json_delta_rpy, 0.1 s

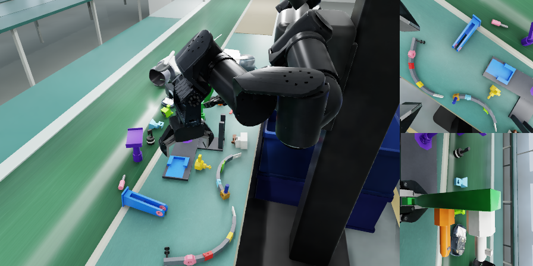R 337 -200 102, 86 9 -50, 10 -100 -1, 12. L 259 370 263, 6 -9 -99, -82 -58 0, 107. Camera 52 989 788, 21 -79 -57, -97 -26 0

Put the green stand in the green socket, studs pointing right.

{"right": {"position": {"x": -0.6, "y": -0.3, "z": -1.4}, "rotation": {"roll": 0.2, "pitch": 0.0, "yaw": -0.4}, "grip": 0.00}}
